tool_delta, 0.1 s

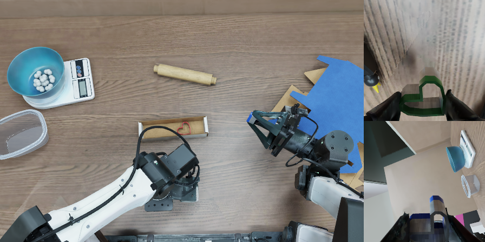R 168 695 270, -85 -2 53, -21 93 -29, 28. L -68 832 107, -3 100 -3, 4 -3 -100, 34. Camera 900, -1 93 36, 100 1 0

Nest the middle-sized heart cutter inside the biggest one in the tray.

R500500500500500500495 L503497491501502447494
